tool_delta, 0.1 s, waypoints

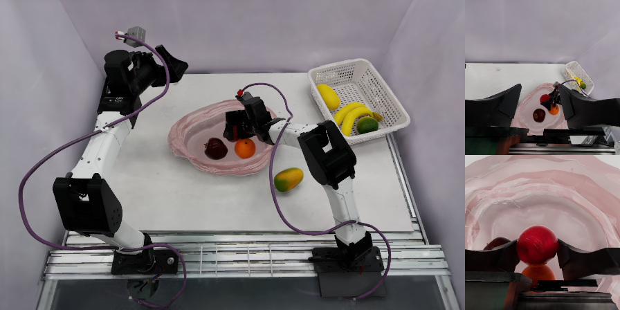R -25 923 643, -55 61 56, 83 35 43, 75. L -195 612 663, 42 15 90, 84 -43 -32, 84. Camera 958, -3 86 51, 100 3 0

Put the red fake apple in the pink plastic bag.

R514495515500506501479 L500500500500500500500
